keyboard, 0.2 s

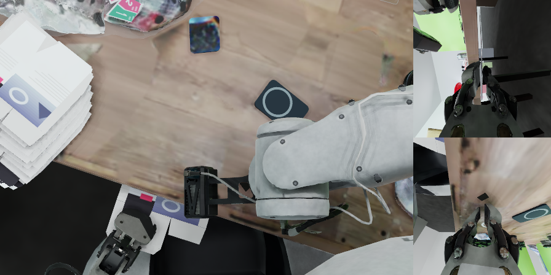R 215 823 48, 14 99 -1, -2 1 100, 8. L 28 864 -3, 53 17 83, -5 98 -17, 1. Camera 834, 15 98 14, 99 -15 0

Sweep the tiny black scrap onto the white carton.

R> r2 x1 L> s1 x1
